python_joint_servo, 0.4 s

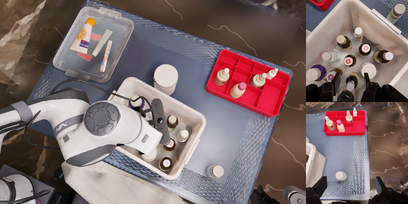R joints -5 -63 -7 -161 -1 126 -9, 351 -409 395, 48 1 -88, -2 -100 -2, 88. L joints -27 -7 -18 -135 -6 143 14, 387 -39 253, 15 -20 -97, -82 -57 -2, 47. Camera 276 -107 1113, 24 10 -97, 40 -92 0
right.servo_j([-0.086, -1.098, -0.123, -2.804, -0.019, 2.198, -0.156])
right.gripper.move(0.088)
left.servo_j([-0.468, -0.117, -0.310, -2.363, -0.100, 2.495, 0.243])
left.gripper.move(0.047)

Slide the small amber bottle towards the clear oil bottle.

left.servo_j([-0.492, 0.084, -0.337, -2.179, -0.040, 2.466, 0.298])
